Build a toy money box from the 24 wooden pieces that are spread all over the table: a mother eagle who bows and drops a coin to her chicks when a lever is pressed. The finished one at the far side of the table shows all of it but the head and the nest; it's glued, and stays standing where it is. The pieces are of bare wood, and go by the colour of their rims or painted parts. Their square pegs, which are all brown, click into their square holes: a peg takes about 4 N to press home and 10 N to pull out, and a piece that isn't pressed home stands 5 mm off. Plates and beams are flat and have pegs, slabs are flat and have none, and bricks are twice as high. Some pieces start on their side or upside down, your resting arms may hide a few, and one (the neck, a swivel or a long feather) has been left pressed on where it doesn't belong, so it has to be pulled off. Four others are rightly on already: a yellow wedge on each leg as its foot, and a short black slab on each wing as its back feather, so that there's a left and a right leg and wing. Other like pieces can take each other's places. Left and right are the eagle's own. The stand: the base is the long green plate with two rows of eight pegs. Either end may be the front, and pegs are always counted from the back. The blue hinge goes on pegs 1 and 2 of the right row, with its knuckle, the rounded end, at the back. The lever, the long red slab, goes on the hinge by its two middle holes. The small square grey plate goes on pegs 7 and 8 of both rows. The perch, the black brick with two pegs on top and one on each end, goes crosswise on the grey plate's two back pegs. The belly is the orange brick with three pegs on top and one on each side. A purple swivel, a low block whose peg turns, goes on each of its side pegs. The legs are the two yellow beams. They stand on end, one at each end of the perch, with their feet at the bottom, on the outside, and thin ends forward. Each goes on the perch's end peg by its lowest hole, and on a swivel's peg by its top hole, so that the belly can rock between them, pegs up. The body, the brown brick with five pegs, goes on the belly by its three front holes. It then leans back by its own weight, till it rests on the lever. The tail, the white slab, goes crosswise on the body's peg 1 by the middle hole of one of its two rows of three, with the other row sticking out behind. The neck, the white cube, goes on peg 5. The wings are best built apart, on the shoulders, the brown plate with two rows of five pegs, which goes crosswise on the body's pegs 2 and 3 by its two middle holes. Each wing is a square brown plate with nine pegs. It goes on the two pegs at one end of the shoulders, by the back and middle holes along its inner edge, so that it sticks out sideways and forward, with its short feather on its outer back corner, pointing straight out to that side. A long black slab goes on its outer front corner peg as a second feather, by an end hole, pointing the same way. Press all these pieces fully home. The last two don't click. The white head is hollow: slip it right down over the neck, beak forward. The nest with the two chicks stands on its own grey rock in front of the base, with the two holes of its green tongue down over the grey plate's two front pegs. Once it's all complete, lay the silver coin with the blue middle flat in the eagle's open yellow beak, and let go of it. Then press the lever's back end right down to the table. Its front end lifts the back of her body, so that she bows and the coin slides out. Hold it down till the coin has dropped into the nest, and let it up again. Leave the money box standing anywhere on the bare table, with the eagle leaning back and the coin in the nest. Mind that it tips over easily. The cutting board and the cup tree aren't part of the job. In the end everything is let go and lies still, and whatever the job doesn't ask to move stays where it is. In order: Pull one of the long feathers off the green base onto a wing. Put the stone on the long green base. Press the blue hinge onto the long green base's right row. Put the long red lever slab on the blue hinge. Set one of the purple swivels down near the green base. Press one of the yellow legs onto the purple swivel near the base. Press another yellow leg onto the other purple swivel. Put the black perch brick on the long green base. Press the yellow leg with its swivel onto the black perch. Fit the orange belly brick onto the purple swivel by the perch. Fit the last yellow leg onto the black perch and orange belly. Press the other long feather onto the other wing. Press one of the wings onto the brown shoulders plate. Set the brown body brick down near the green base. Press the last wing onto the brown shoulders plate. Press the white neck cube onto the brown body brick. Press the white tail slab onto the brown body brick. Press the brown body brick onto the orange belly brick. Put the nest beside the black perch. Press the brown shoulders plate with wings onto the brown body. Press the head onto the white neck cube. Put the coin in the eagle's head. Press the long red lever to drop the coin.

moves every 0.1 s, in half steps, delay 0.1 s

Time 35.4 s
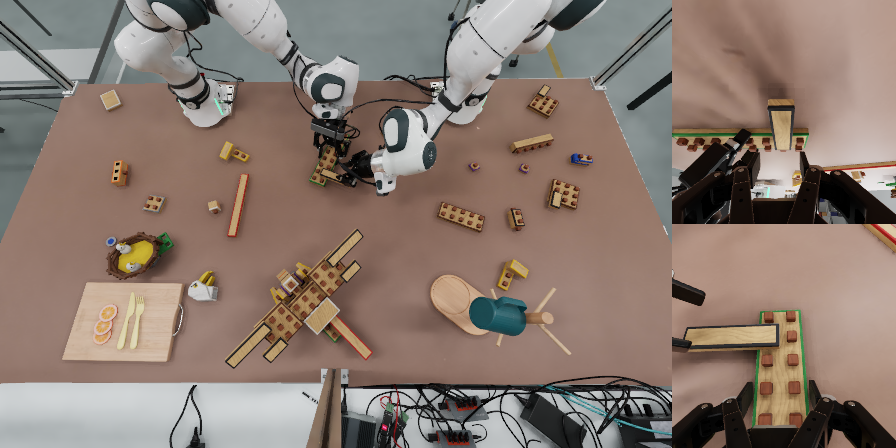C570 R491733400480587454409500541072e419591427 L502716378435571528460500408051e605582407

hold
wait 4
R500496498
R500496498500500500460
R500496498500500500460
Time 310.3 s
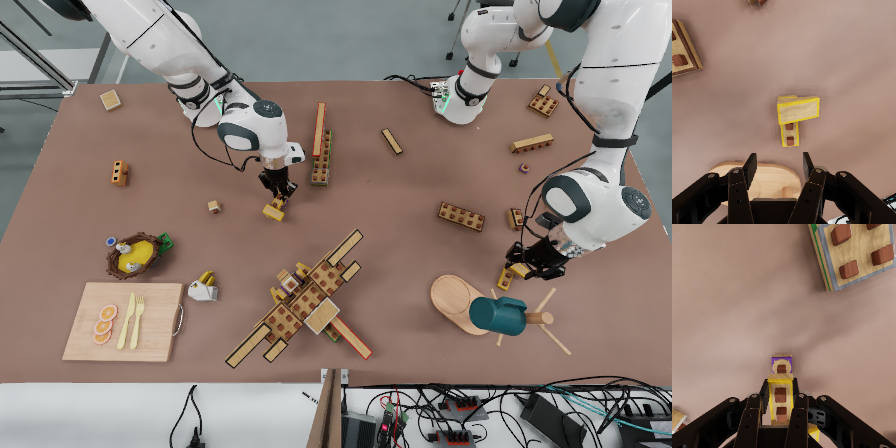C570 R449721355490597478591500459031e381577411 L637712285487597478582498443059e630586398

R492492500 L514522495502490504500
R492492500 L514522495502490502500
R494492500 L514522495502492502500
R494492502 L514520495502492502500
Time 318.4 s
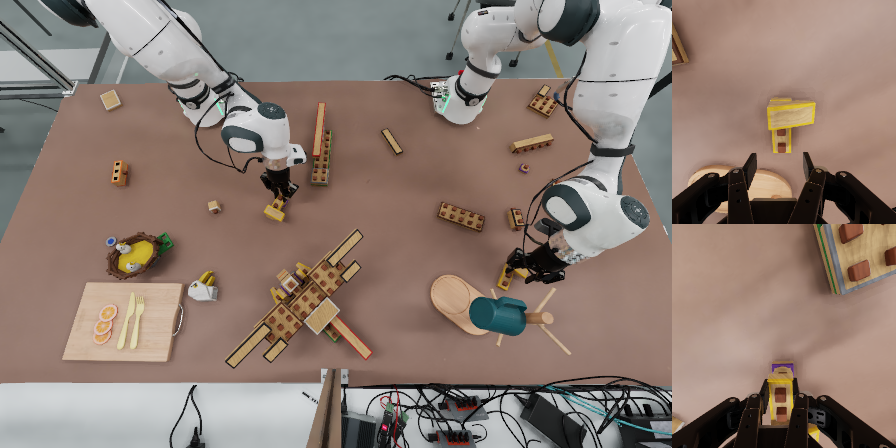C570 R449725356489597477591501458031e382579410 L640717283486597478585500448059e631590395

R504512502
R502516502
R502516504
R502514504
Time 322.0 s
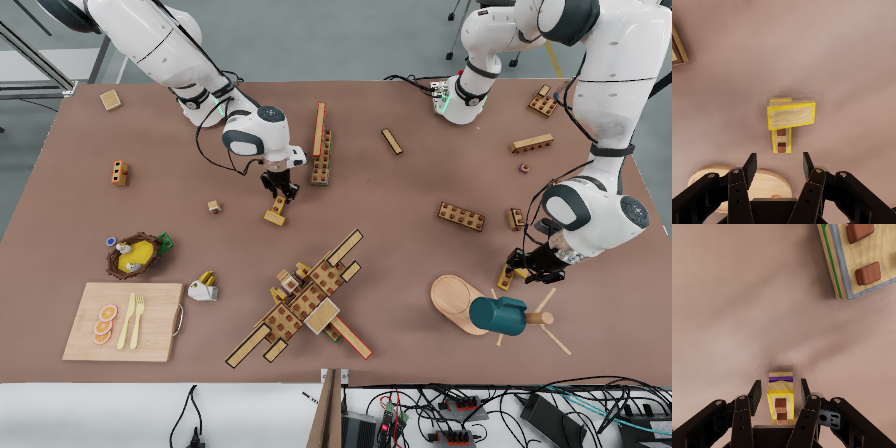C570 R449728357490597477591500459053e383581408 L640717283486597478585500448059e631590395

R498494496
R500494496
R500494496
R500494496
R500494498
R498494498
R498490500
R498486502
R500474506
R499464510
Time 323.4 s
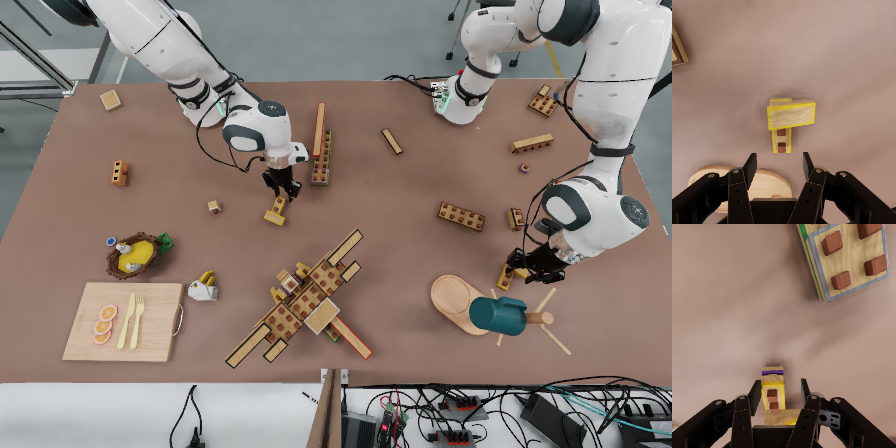C570 R453723356492597476591497459053e382578411 L640717283486597478585500448059e631590395

R477442525
R471462523
R469482520
R471494519
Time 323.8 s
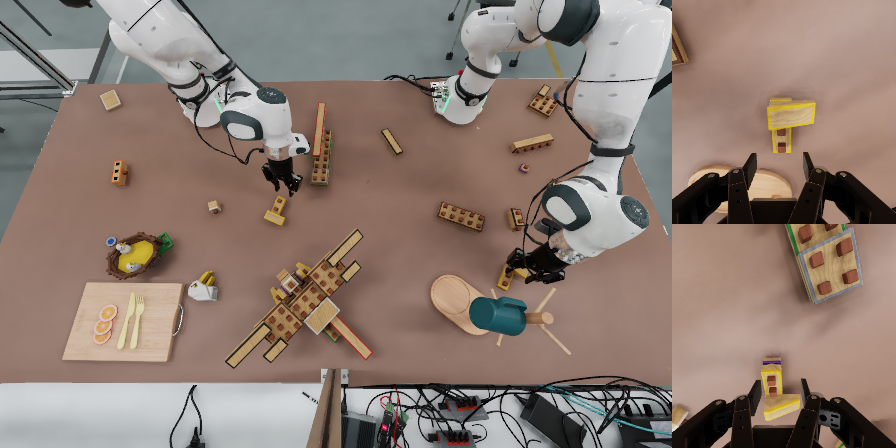C570 R454715357492596475591497459053e381574417 L640717283486597478585500448059e631590395

R473498517
R477498517
R481494513
R486492509
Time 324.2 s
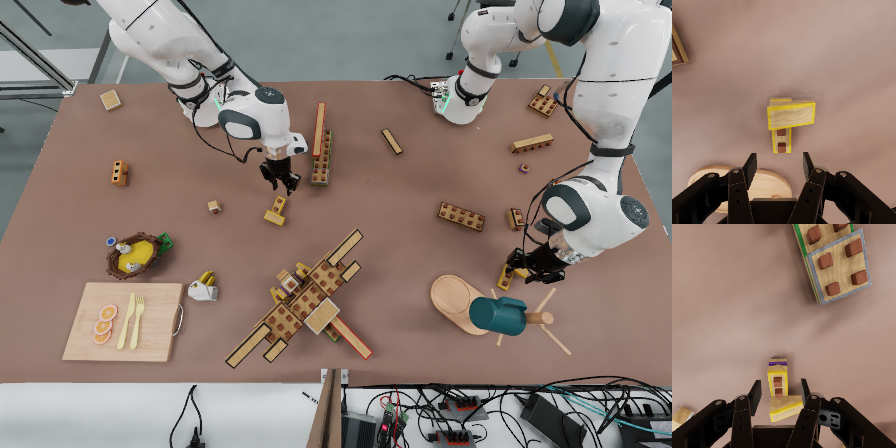C570 R452715358491597477591499459053e381574417 L640717283486597478585500448059e631590395

R492492504
R498494502
hold
hold
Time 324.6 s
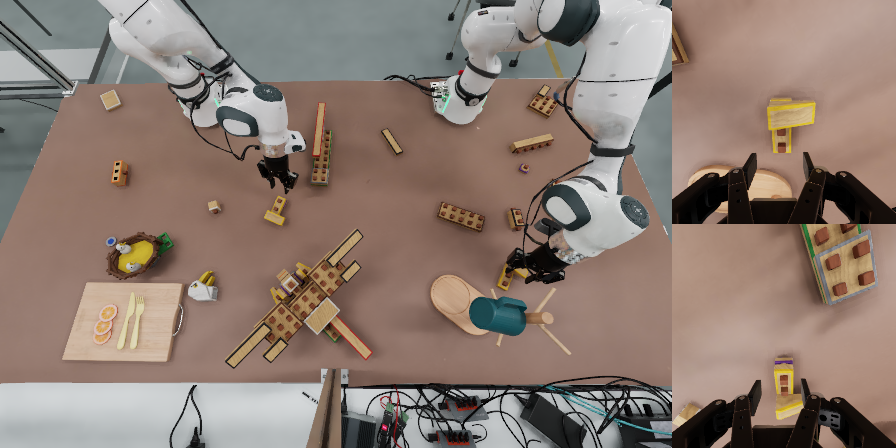C570 R450714359490597476591500459053e380572419 L640717283486597478585500448059e631590395

R504504498
R502504498
R502504498
R502504498
R502504498
R502504498
R502504498
R504504498
R504504498
R504504498
R504504498
R504504498
R504504500
R506504500 L496526494
R506502500 L495546488
R506502500 L493548488
R506502500 L491554482
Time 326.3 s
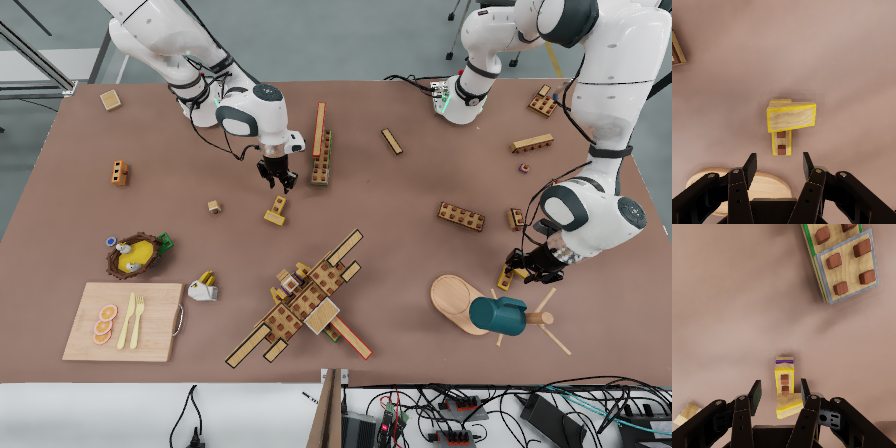C570 R450714359489597476591500458053e380572420 L640719283487597479585500448059e631591394

R506502498 L489550477
R506500498 L487542471
R506500498 L490534469
R504500498 L490528469
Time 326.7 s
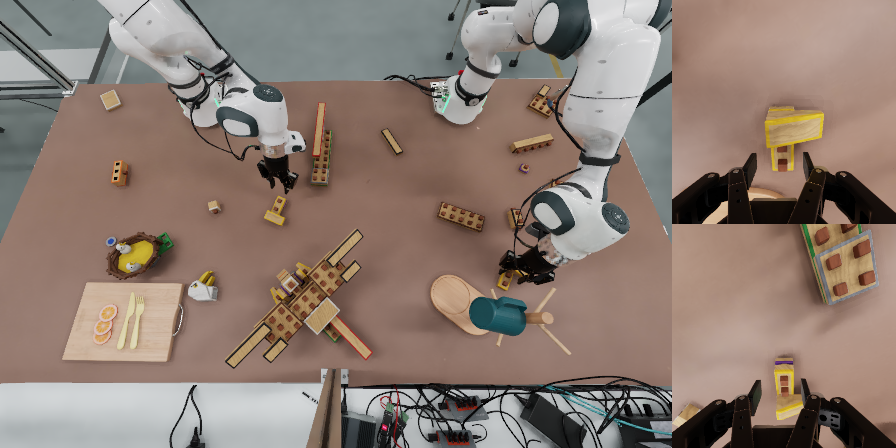C570 R450714359490597477591500458053e380573419 L639726284488597479585499448059e630594391

L489524471
L489522471
L489520473
L489520473496500506500
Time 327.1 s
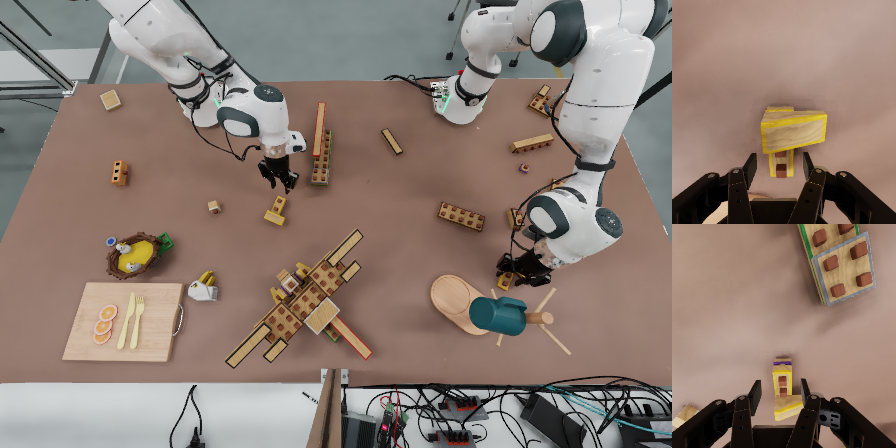C570 R451714359490597477591500459053e380573419 L639730283489597480585499448059e630597389

L489520473496500506500
L489516475498500506500
L489512475498500506500
L491506476498500506500
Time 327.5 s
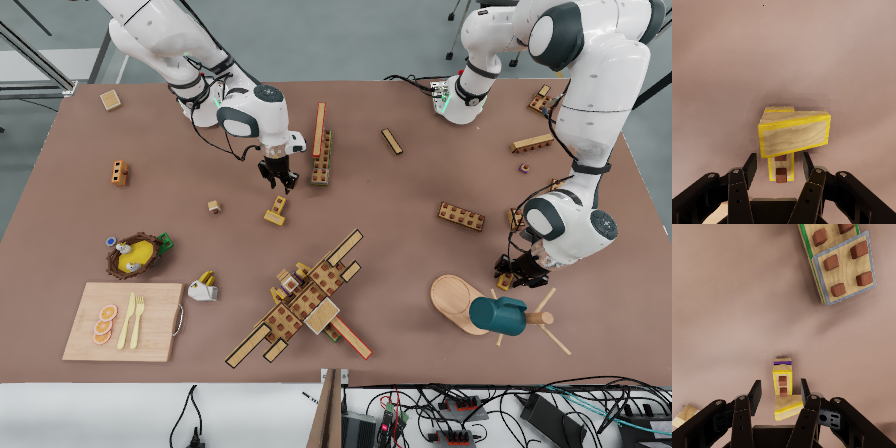C570 R451714359490597477591500458053e380573419 L639732282489597479585498447059e630598388

L491504478498500506500
L491504480498500506500
L491504482498500506500
L493504484498500506500
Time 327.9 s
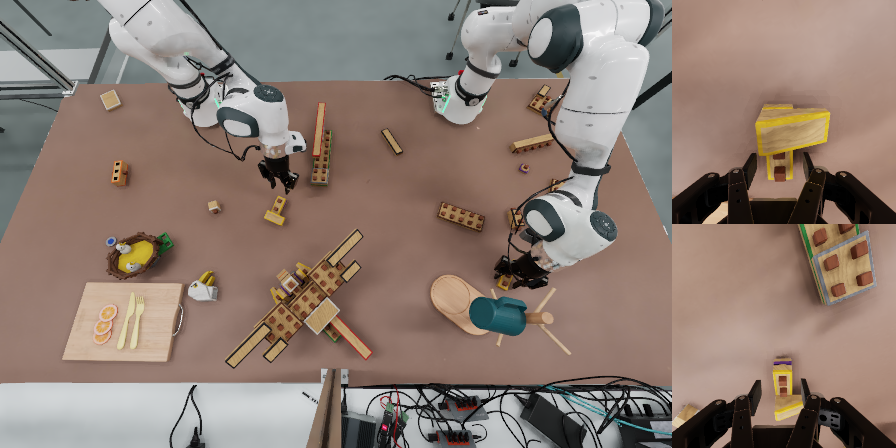C570 R451714359490597477591500458053e380573419 L638732281489597479585498448059e630599388

L497504490
L500504494
hold
hold
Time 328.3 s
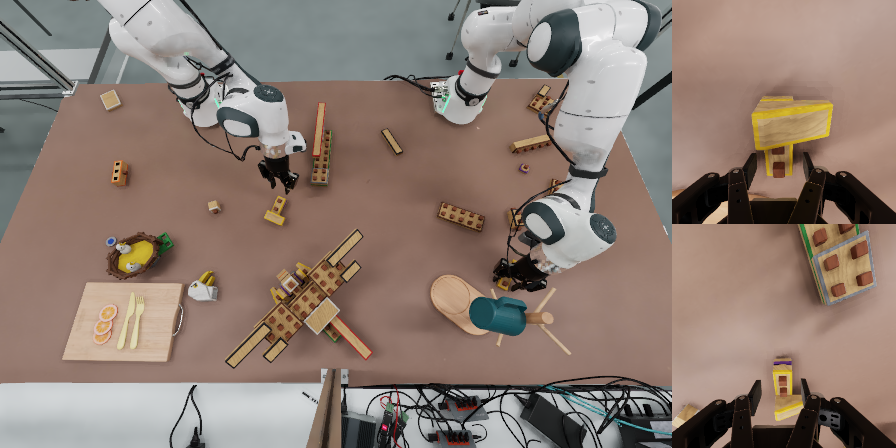C570 R451714359490597477591500458053e380573419 L638733279487597478585499448059e630600387

L500496504
L498496504
L496496504
L496496504
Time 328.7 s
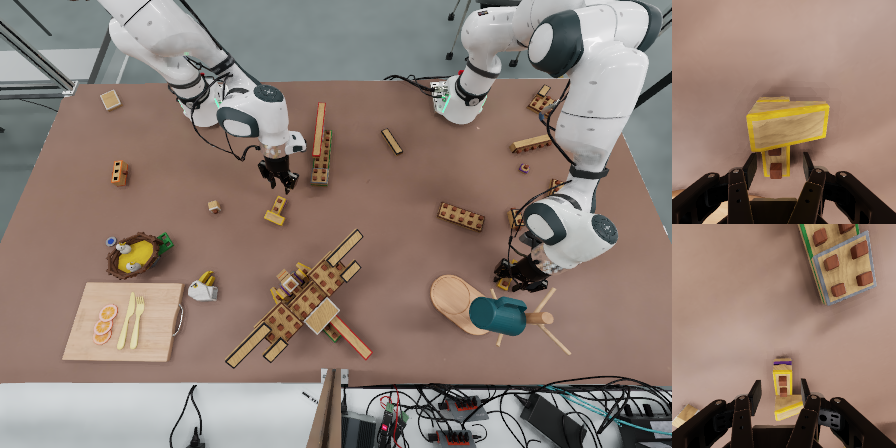C570 R451714359490597477591500458053e380573419 L638733279486597478585500448059e631601387

L498496504
L500496504
L500496504
L500496504
L500496504
L500496504
L500496504
L500498504
L500498504
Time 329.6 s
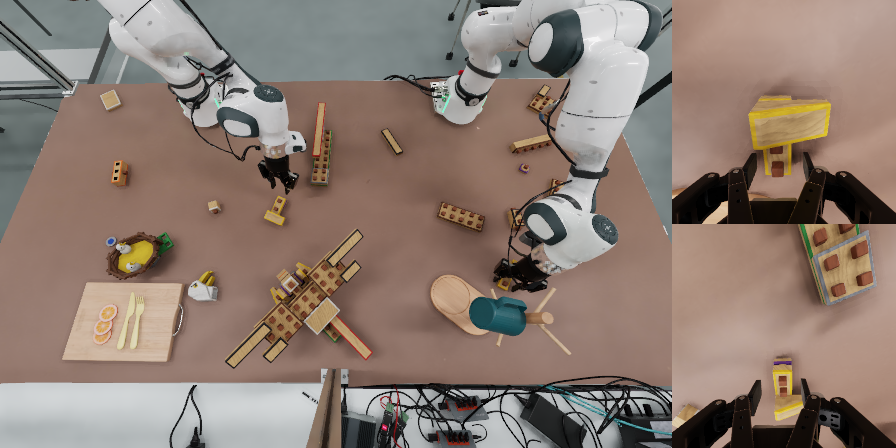C570 R451714359490597477591500459053e380573419 L638733279486596478585500447059e631601387

L500500504
L500502504
L502502504
L502502504502500500494
L502502504502500500494
L502500504500500500494
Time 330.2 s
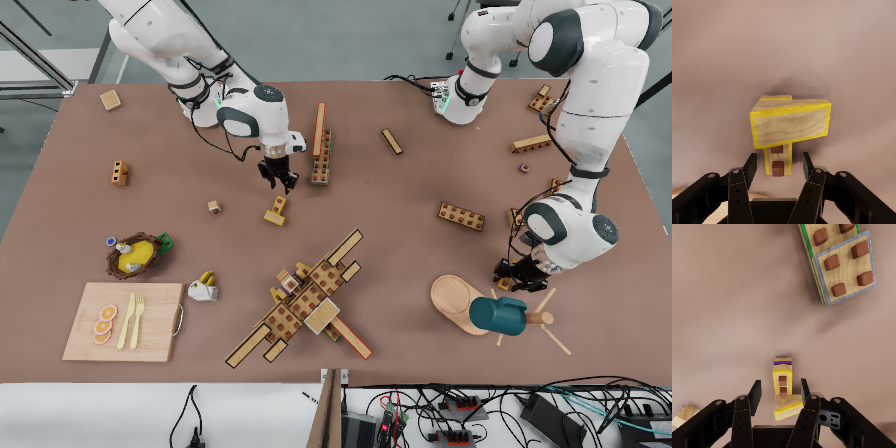C570 R451714359490597477591500459053e380573419 L637733279486597478585500447056e631600387

hold
hold
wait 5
L500502498500500498494
L500502498500500498494
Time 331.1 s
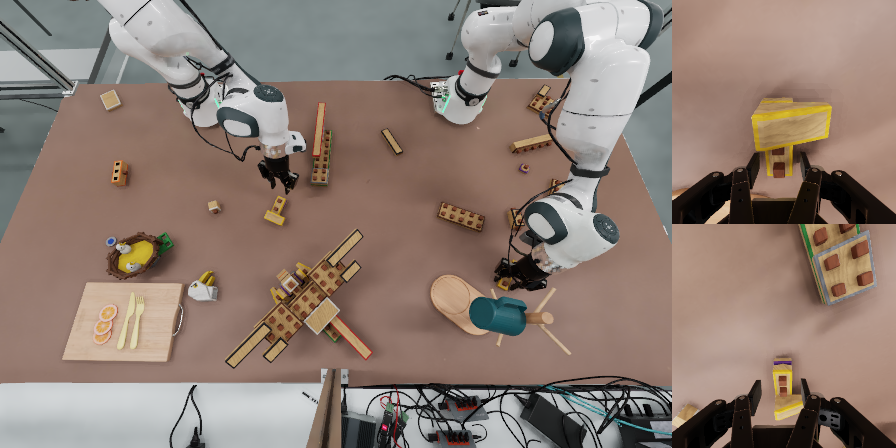C570 R451714359490597477591500459053e380573419 L638733279486597478585501447053e631600387

L500502498500500498494
hold
hold
hold
hold
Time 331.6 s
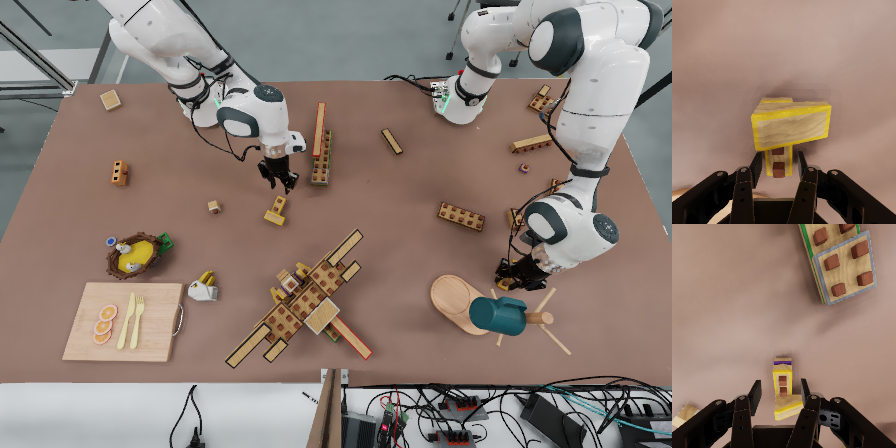C570 R451714359490597477591500459053e380573419 L638732279486597478585500447047e631600387

hold
hold
hold
L502502498500498500494
L502502498500498500494
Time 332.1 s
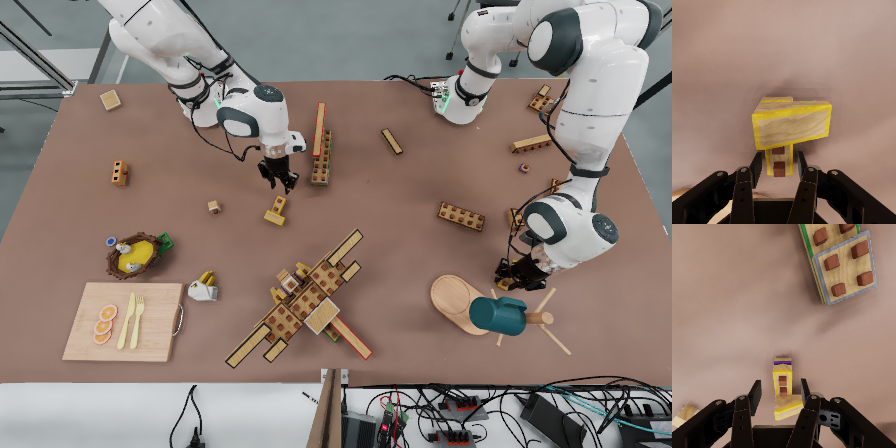C570 R451714359490597477591500459053e380573419 L638732279486597478585500447047e630600387

L500502498500498500494
hold
hold
hold
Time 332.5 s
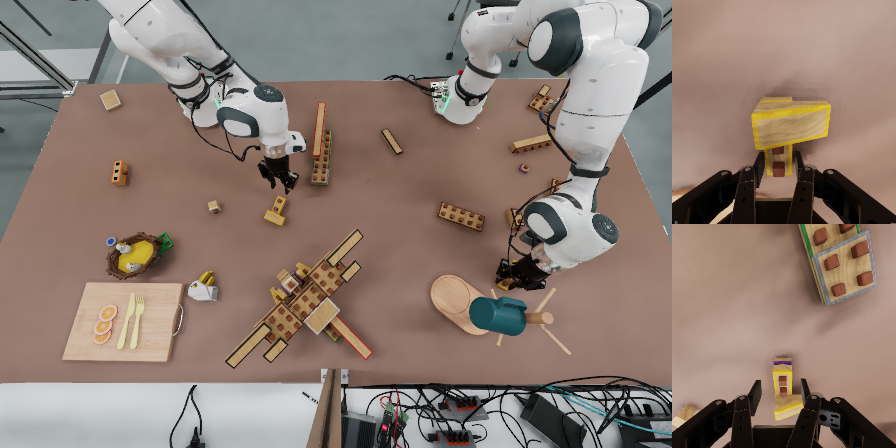C570 R451714359490597477591500459053e380573419 L638732279486597478585500447041e630600387

hold
hold
hold
hold
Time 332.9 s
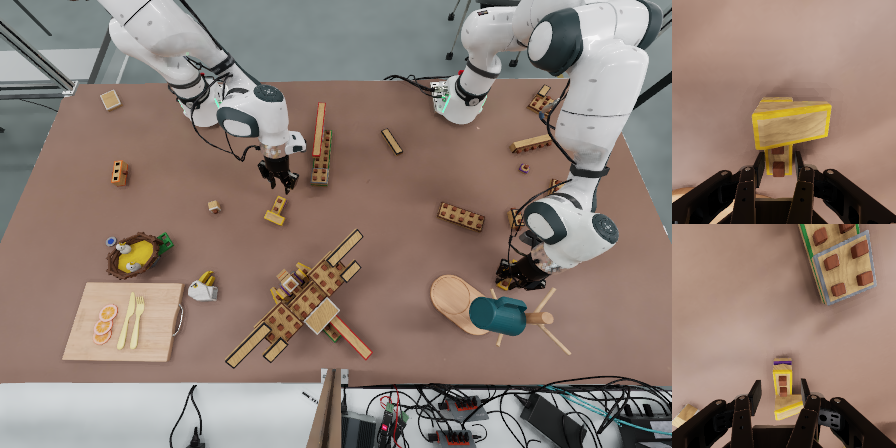C570 R451714359490597477591500459053e380573419 L638733279487597478585500448041e630600387

L500502500500500500494
L500500500500500500494
L500500500500500500495
hold
hold
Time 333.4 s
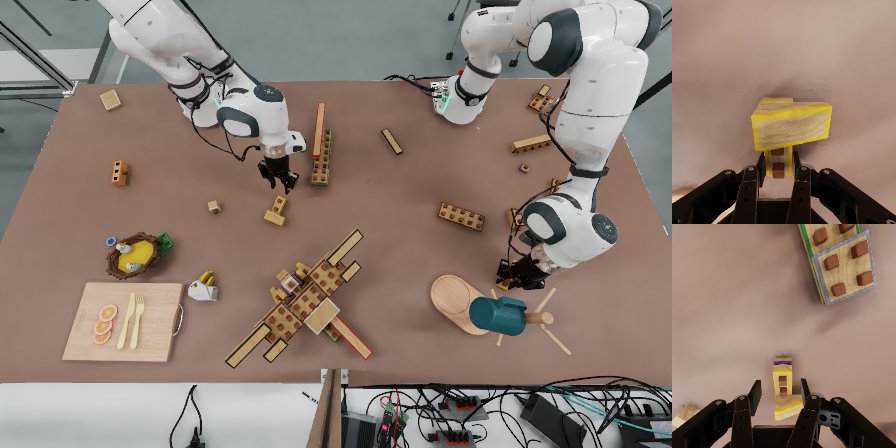C570 R451714359490597477591500459053e380573419 L638733279487597478585500448035e630600387

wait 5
L500500500500500500464
L498500498500500500464
L500500498500500500466
L498500500500500500468
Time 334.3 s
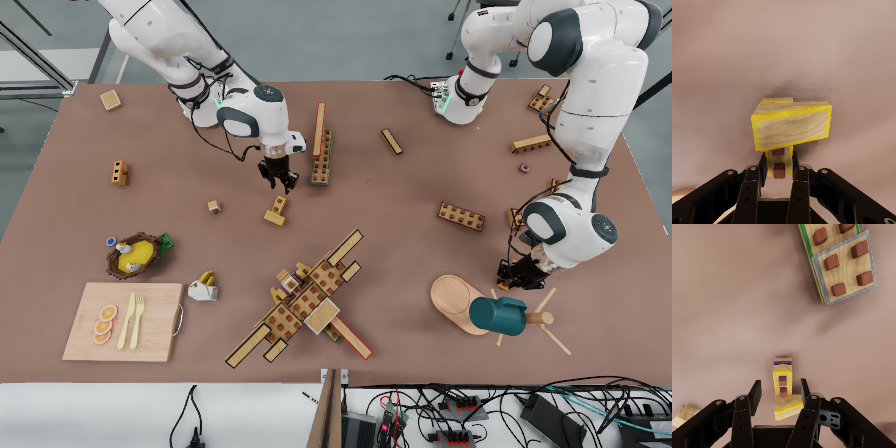C570 R451714359490597477591500459053e380573419 L638733279487597478585500448031e630600387

L500500500500500500468
L500500500500500500468
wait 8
R500488502498508498537 L500494500
R500476502496516496537 L500488500
R500472502494530494537 L500474500
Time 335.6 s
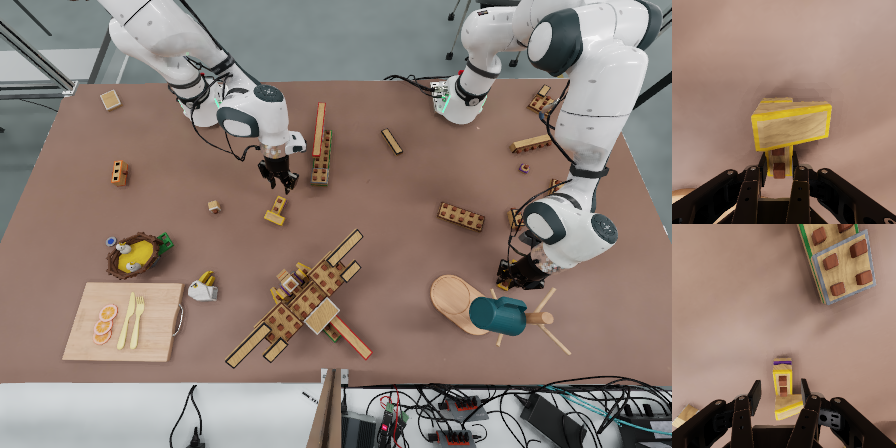C570 R451714359490597477591499458053e380573419 L638733279487597478585500448031e630600387

R500472502490542491524 L500460500
R500474506491548489511 L502438508500504500490
R498478508491552489500 L505422520502508500490
R494482508492550492500 L511418551504520498490
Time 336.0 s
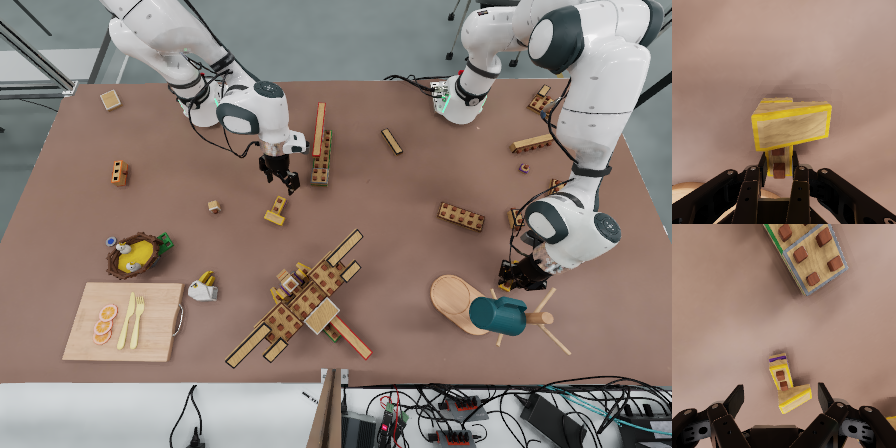C570 R452712358490596474580492441090e381572421 L638729278487596477585499448031e630598388

R490484505492548492500 L518420579506532496490
R490486505494538494500 L517432589506534496490
R490486503494538494500 L521444603506538496490
R490486501494538494500 L524452611506540496490
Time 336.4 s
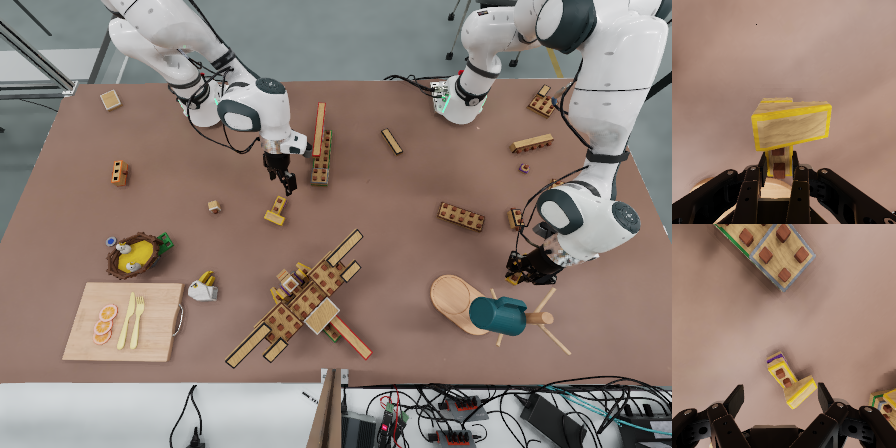C570 R452710358490595472564485425090e381571423 L640720284487597479579497438031e631591394

R492488502494536494500 L522460607506538498490
R492488502494536494500 L522462611506540498490
R494490500492538494500 L520462613506542500490
R494490500492534494500 L517464605504540500490
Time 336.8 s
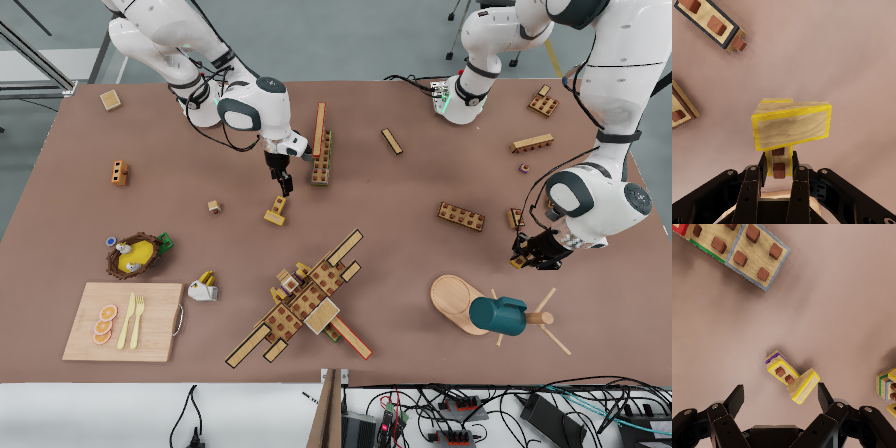C570 R451710358489595471549480415090e382571423 L644717296487598484567497426031e633584401

R494490498492536494500 L516464607504542500490
R494490494492536494500 L516466611504544500490
R494490492492534494500 L513468605504542502490
R495490490490534493500 L514468607504542502490
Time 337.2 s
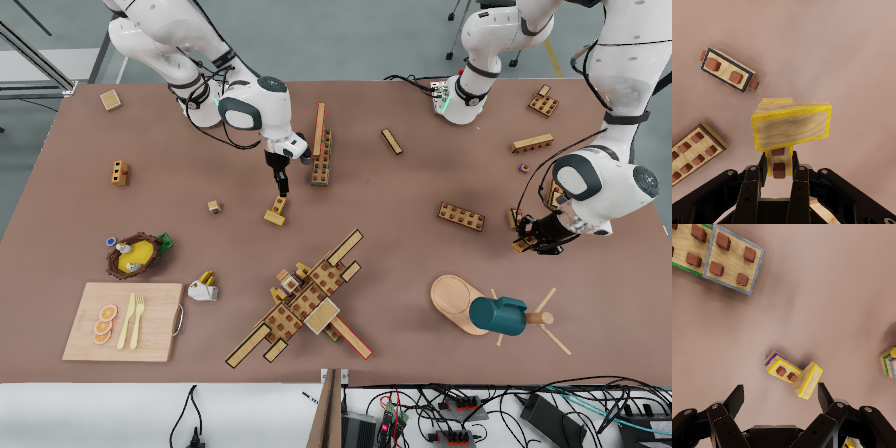C570 R451710358488595470531475408090e382571424 L647714309486598489552498414031e635578408

R497490488490534493500 L516470609502542502490
R499490488490532493500 L517470603502540502490
R499488488490534493500 L516472607502540502490
R501488486490536493500 L516472609502542504490
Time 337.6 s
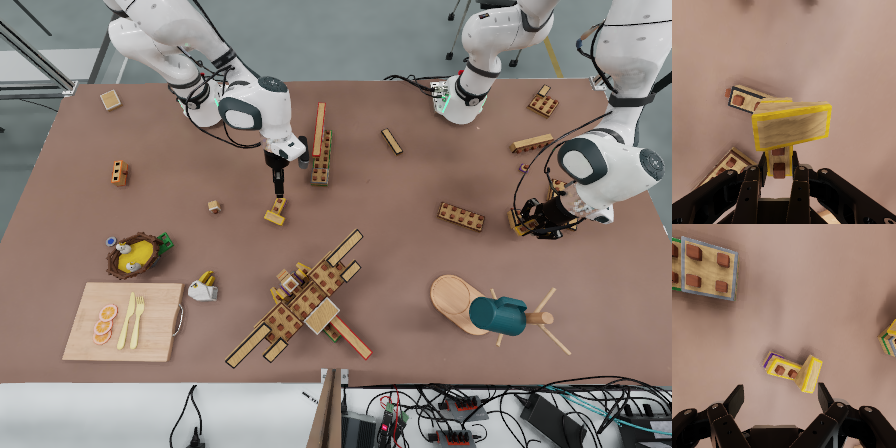C570 R451710357487594469515471405090e383571424 L650713320484598493537499407031e636574414

R501488486490532493500 L515472601502540504490
R501490486490532491500 L517472605502542504490
R501492486488534491500 L518472607502542504490
R501492486490532491500 L515472599500540504490
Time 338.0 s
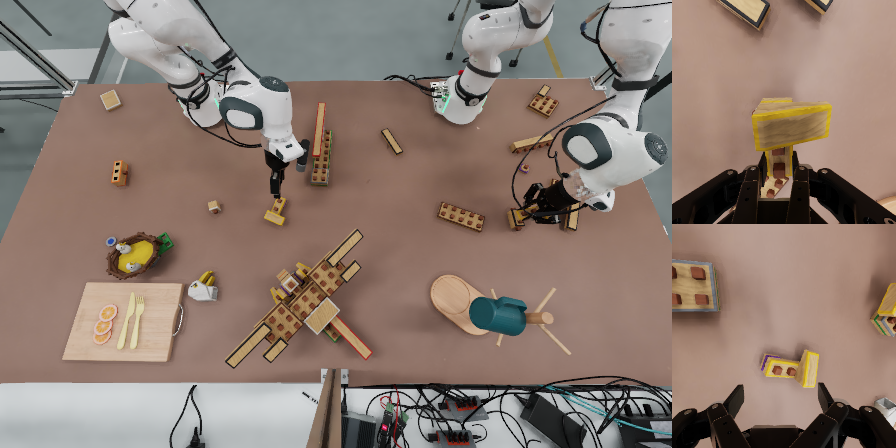C570 R451709356486594467495466406090e383571424 L653711335483598498517501402031e636570423

R503492486490534491500 L517472603500540504490
R503492486490534491500 L518472607500542504490
R503492486490532493500 L519472601500540506490
R503494486490534491500 L521470603500540506490
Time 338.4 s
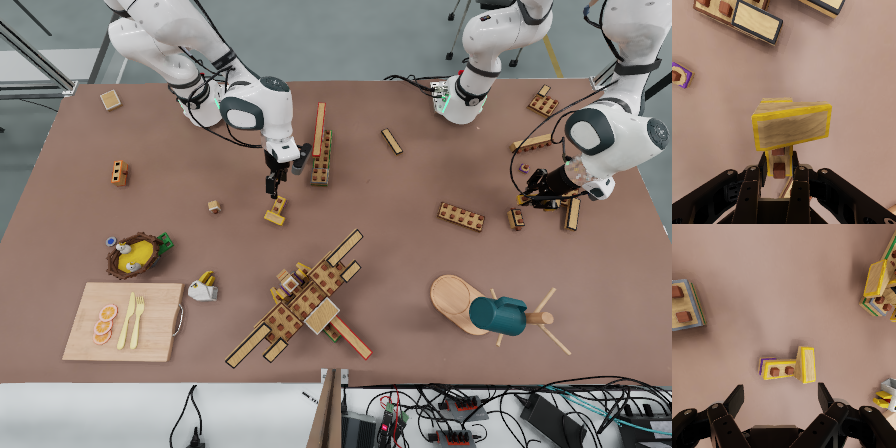C570 R450709355486593466477463410090e384571425 L656710347482598502499502400031e636567430

R503496486490534491500 L521470605500542506490
R503498486490532491500 L519472597500540506490
R501498486490532491500 L517470601498540508490
R503500486490534491500 L519470603498540508490
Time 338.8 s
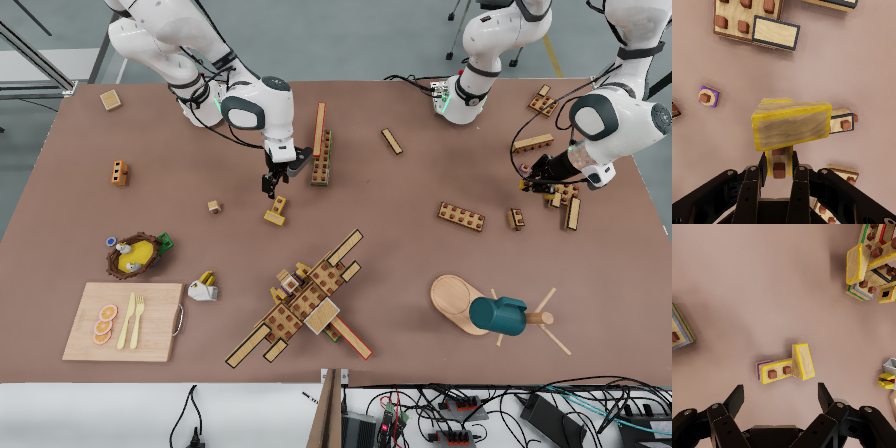C570 R450708354485592464459461417090e384571425 L660709360481598507480503402031e636565437

R503500486492532492500 L517472597498538508490
R505502486491534489500 L517476601498540508490
R505502486491536489500 L517482601497542510490
R505504486492532492500 L513486591497536510490
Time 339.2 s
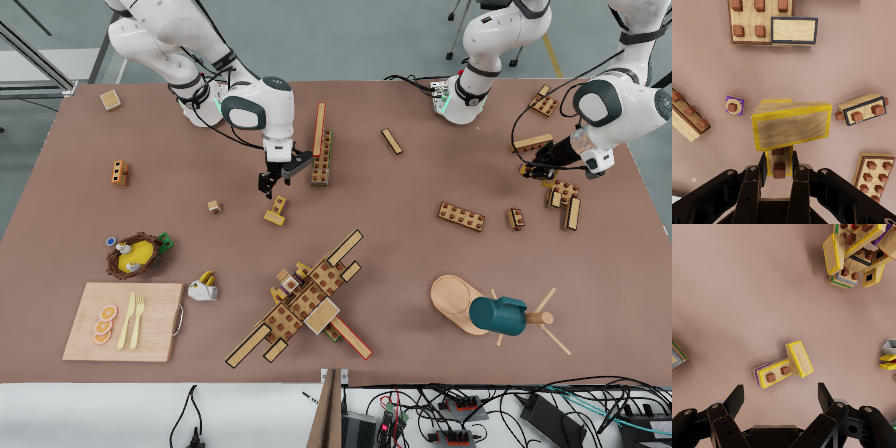C570 R450708353484591462443460428090e385571425 L663708373481597511463503407031e635563445

R505506486493534490500 L510504575497532510490
R505508486491536489500 L507516558496528508490
R505510486492530492500 L502518542498522506490
R505514488493534490500 L503512526496516504490
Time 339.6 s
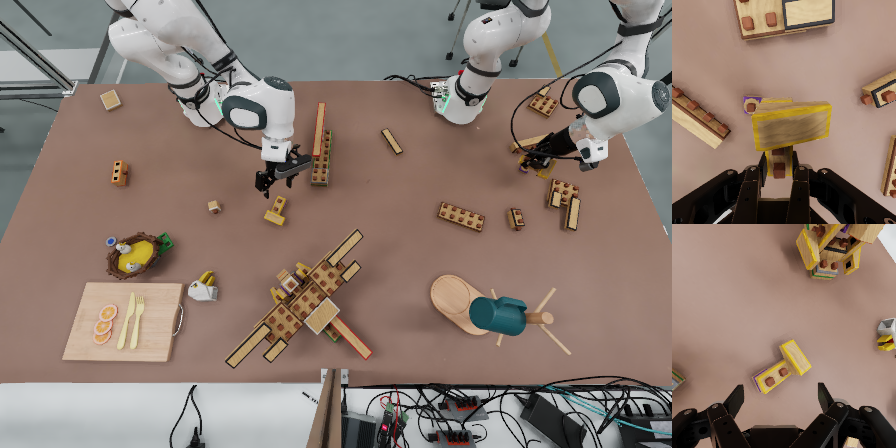C570 R450708352483590460429461441090e385571425 L665710383479597514450502414031e635563448

R507516488491538487500 L503504514496510504490
R507518486489544483500 L506500506496508502490
R507520486489546483500 L508498504496506502490
R507524486489548481500 L508498504496504502490
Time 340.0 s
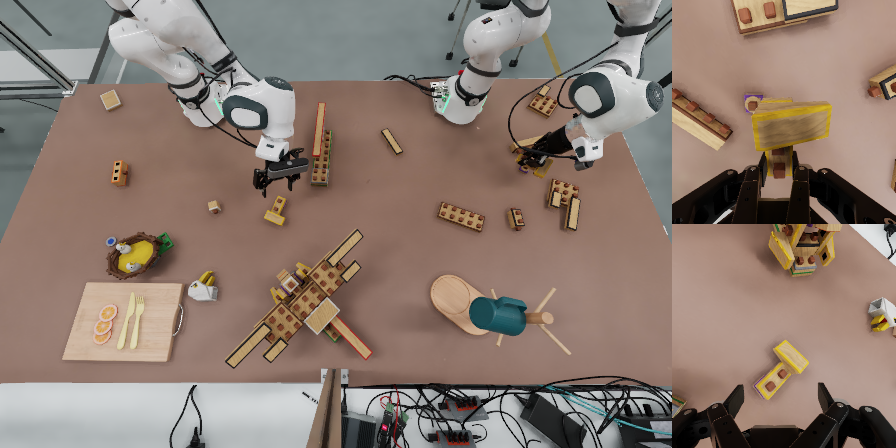C570 R450708351483589458416464459090e385571425 L664711385479597515447502415031e635563449

R507526486489548481500 L506498504496504502490
R507526486489548481500 L506498504
R509526486489548481500 L502496504
R509526486489548481500 L500496502
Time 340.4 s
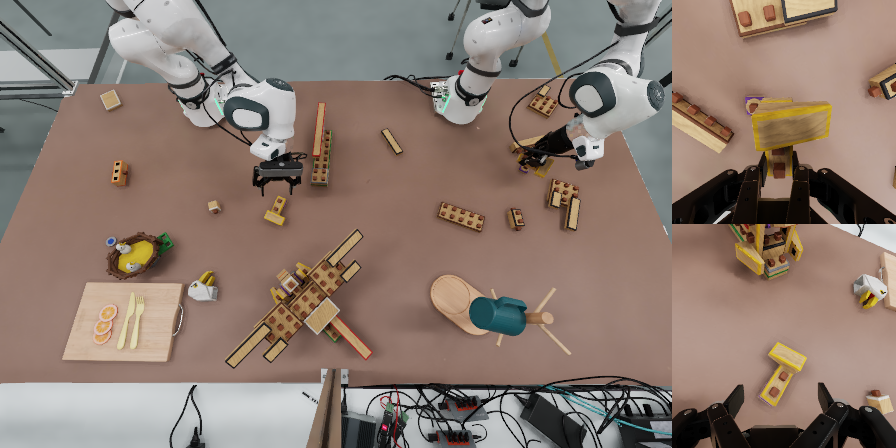C570 R449709350482588456405473484090e386572425 L665711386479597514445501416031e635563449

R509526486489546481500 L496496500
R507528486489546481500 L496496498
R507528486487546481500 L496496498
R507528486487546481500 L496496498
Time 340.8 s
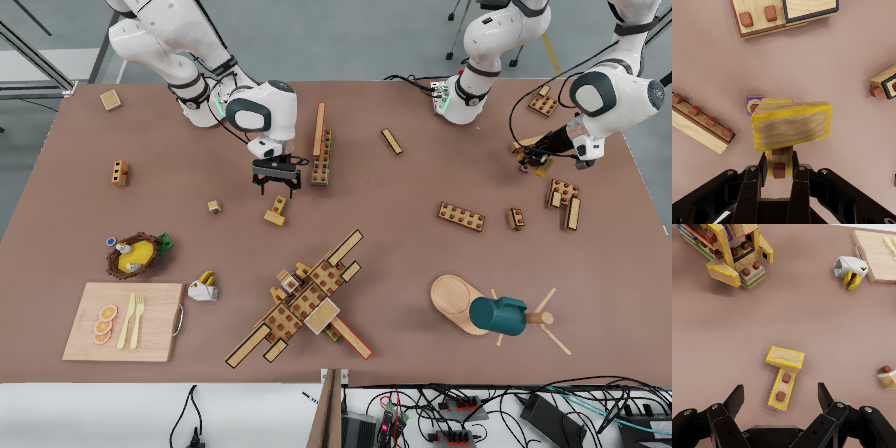C570 R449710349481587454402484510090e387572424 L666712386479597514445500417031e635563449

R507528486487548481500 L496496498
R507530484489540483500 L496496500
R505532482491534487500 L496496500
R503534482495528490500 L496498500
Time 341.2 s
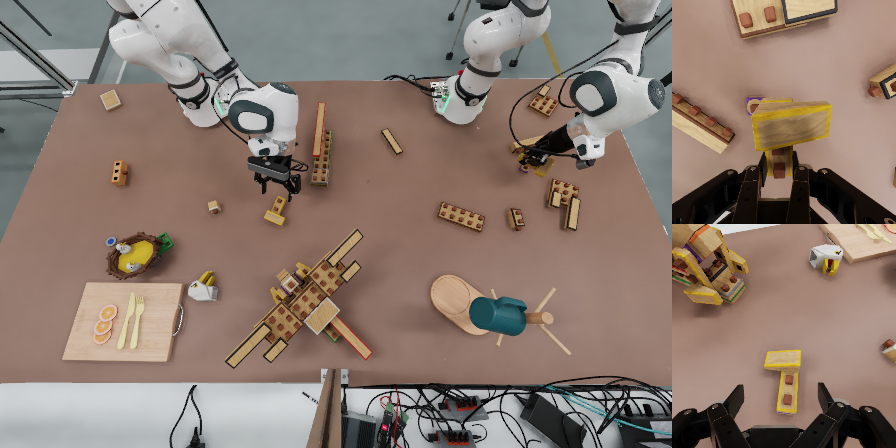C570 R449711349480585452406496533090e389573423 L666711386479597514445500417031e635563449

R505530484496518494500
R507526486500510498500
R509522490
R510520493
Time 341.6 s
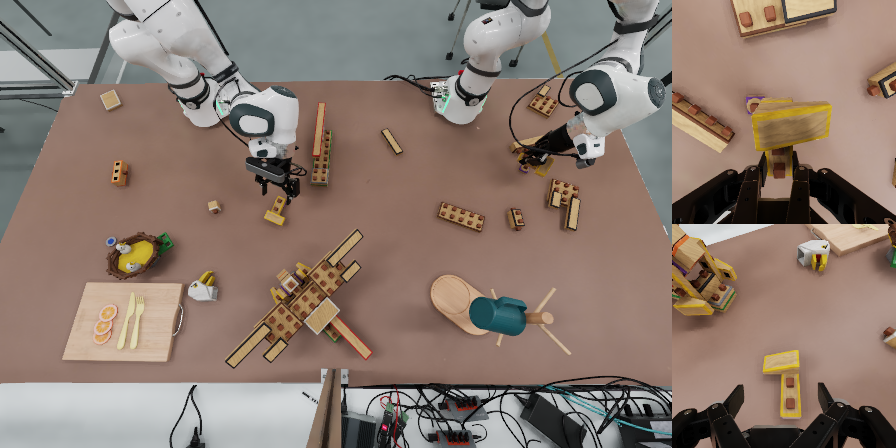C570 R448713348479585452409501541090e389574422 L665711386479597514445500416031e635563450

R508518492
R508520494
R508518494
R506516496
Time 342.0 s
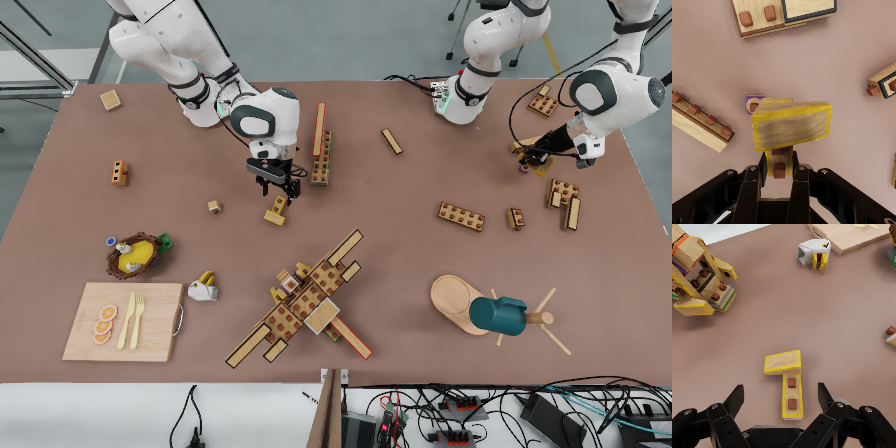C570 R449713347479585452409502542090e390574421 L665711386478597513445499416031e635563450

R504508496
hold
R498496500
R496494502
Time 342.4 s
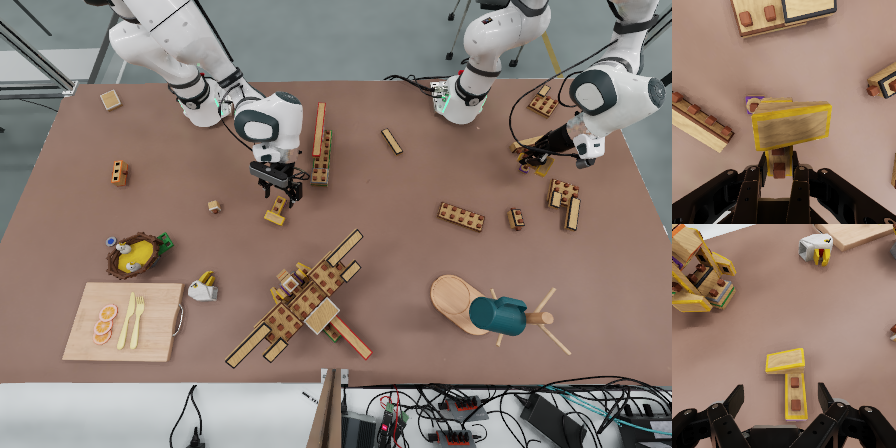C570 R450716346478585453409500542090e391576419 L665711386478597513445499416031e635563450

R496494504
R496494504
R496494504
R496494504
R496494504
R496494504
R496494504
R496494504
R496494504
R496494504
R496496504
R496498504
R496500504
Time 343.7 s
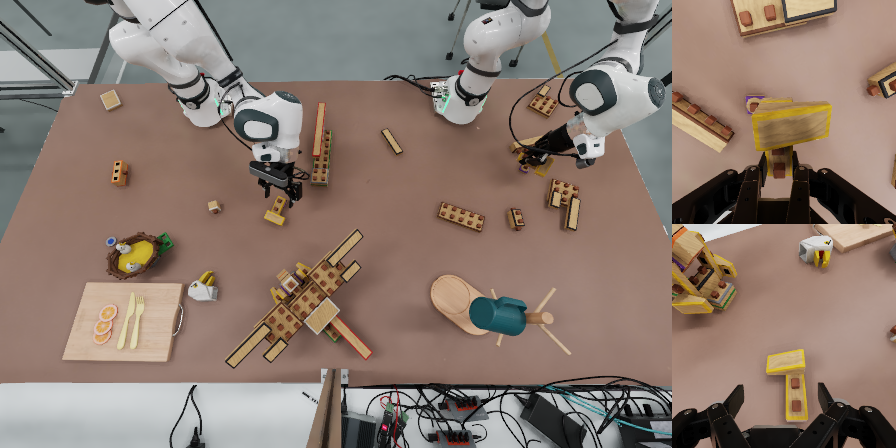C570 R450715346479585452409501542090e391576419 L665711386478597513445499416031e635563450

hold
hold
hold
hold
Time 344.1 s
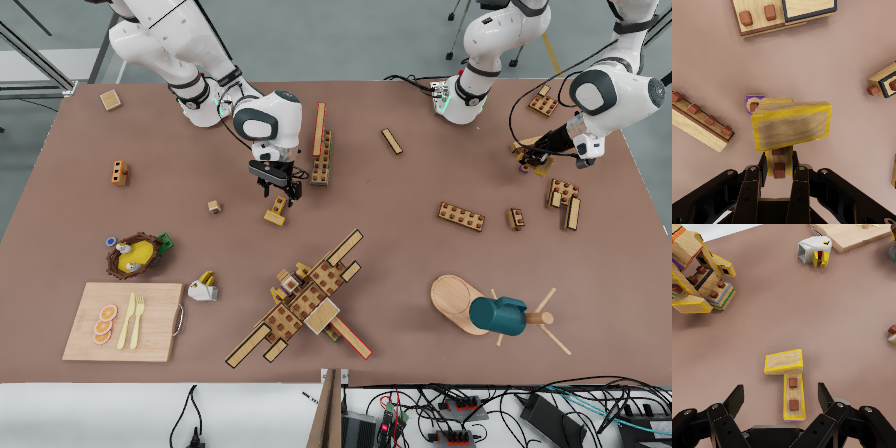C570 R449715347478585452409500542090e391576420 L665711386478597514445499416031e635563450

hold
L518514501
L536526506
L556540509502502500490
L572548510
L562540505
L560538503
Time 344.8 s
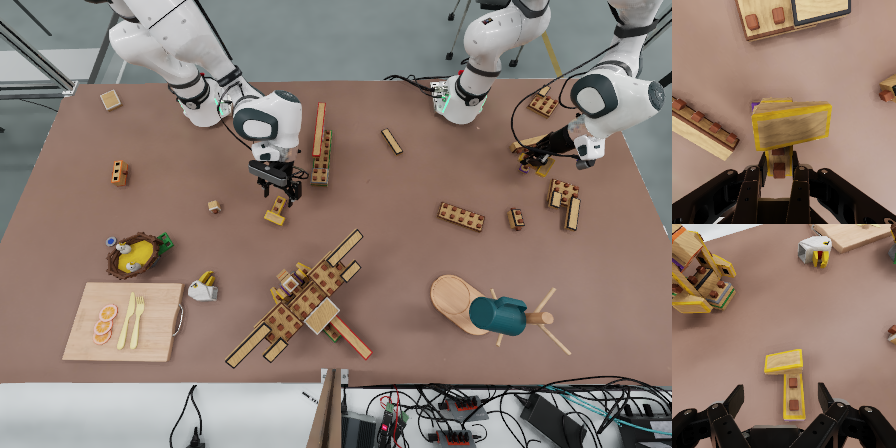C570 R449715347478585452409500542090e391576420 L670715388478596514444500417031e637564446

L554532501
L552528501
L542522500
L540520500
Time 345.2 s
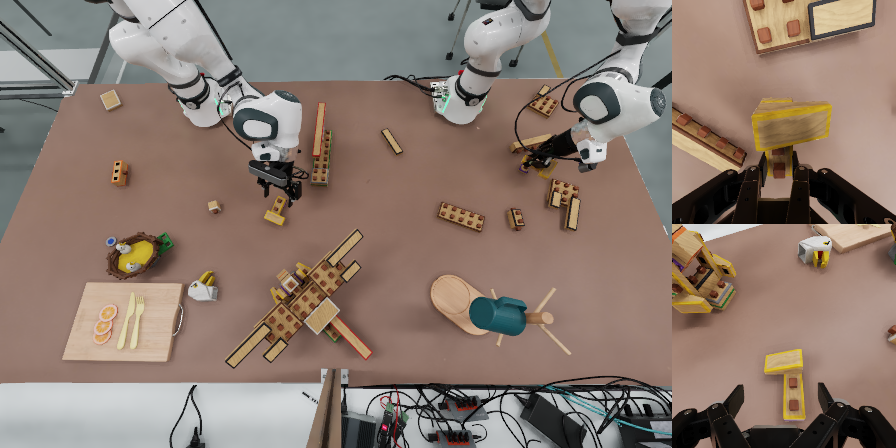C570 R449715347478585452409500542090e391576420 L675719389477596515444500417031e641565439

L536518500
L536516500
L532514502
L528516501
